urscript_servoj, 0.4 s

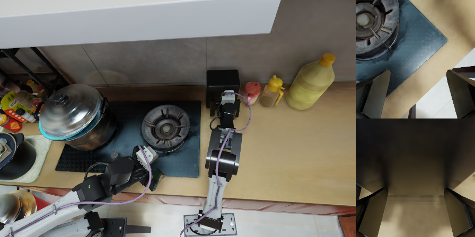R joints -17 123 63 43 -11 -3, 541 -359 63, 95 -8 -29, -9 -100 -2, 87. L joints -57 63 49 -19 -8 -5, 199 -43 199, 56 -62 -55, -74 -67 0, 87. Camera -22 -211 915, 51 9 -85, -3 -99 -12
servoj([-0.2894, 2.1437, 1.0928, 0.7447, -0.1961, -0.0468]) # right
rq_move(0) # right
servoj([-1.0029, 1.1026, 0.8538, -0.3336, -0.1361, -0.0885]) # left
rq_move(0) # left

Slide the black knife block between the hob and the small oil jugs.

servoj([-0.2729, 2.2029, 1.1864, 0.7267, -0.1574, -0.0423]) # right
